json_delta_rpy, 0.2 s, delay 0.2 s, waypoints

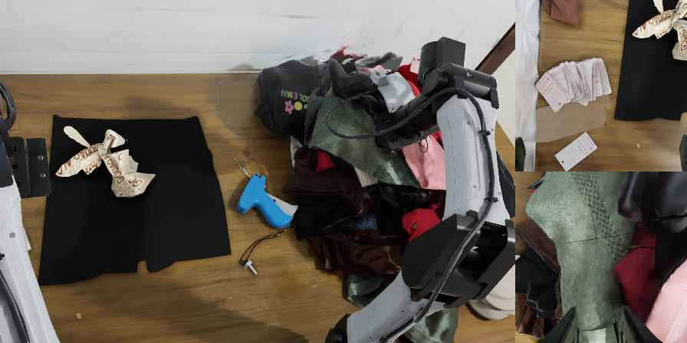R 335 -375 256, 35 -18 -92, 17 -95 25, 28. L 278 279 313, 49 0 -87, 1 -100 1, 98. Camera -102 201 872, 49 -38 -78, -28 -92 27

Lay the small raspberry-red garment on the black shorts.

{"right": {"position": {"x": 0.0, "y": 2.0, "z": 8.8}, "rotation": {"roll": -1.0, "pitch": -0.8, "yaw": -0.5}, "grip": 0.30}, "left": {"position": {"x": 0.0, "y": 0.0, "z": 0.1}}}
